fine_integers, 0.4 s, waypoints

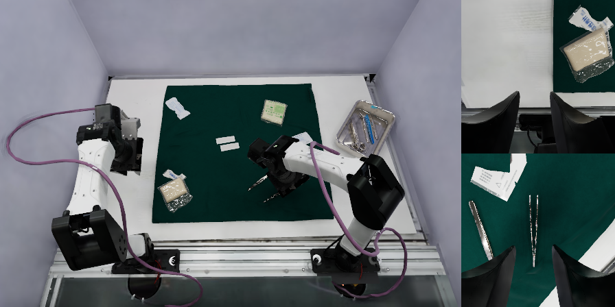R 222 -127 66, 19 -36 -91, -87 -49 1, 45. L 242 346 152, 28 0 -96, 0 -100 0, 38. Camera -161 42 963, 49 0 -87, -1 -100 0
22177,-12724,6563,24823,-14397,5230,4459,24204,34597,15222,-31086,-18,-4484,3789

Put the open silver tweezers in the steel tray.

22280,-12140,162,24609,-14566,5201,4580,24186,34583,15223,-31089,-16,-4468,3828
